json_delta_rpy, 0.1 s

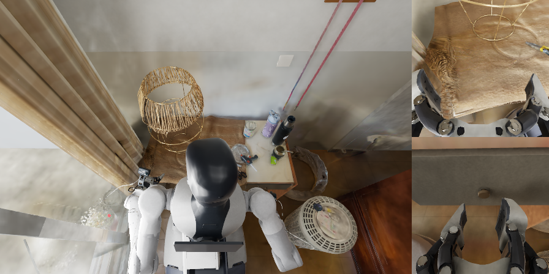R 165 -422 -72, 94 0 -33, -1 -100 0, 44. L 247 343 150, 92 -26 -29, -27 -96 0, 126. Camera -196 -3 1348, 50 1 -86, 1 -100 -1

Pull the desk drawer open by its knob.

{"right": {"position": {"x": 6.9, "y": 0.3, "z": -1.0}, "grip": 0.31}}
